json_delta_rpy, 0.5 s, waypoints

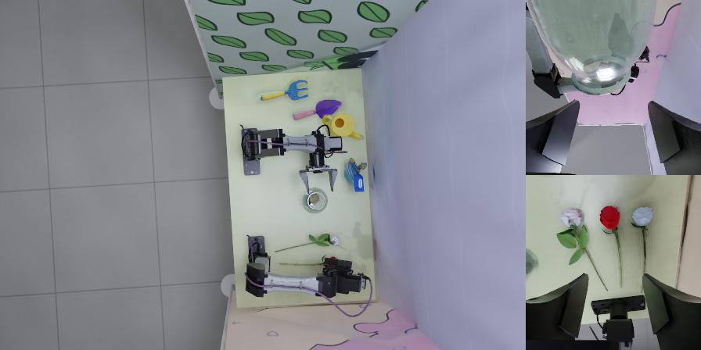R 276 -262 201, 34 -5 -94, -16 -99 0, 69. L 255 59 204, 1 -100 -9, 100 1 4, 87. Camera -18 110 2007, 3 1 -100, 100 -6 3

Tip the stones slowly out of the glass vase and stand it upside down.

{"right": {"grip": 0.80}, "left": {"position": {"x": -17.9, "y": -44.3, "z": -18.2}, "rotation": {"roll": -1.1, "pitch": 2.1, "yaw": -9.8}}}
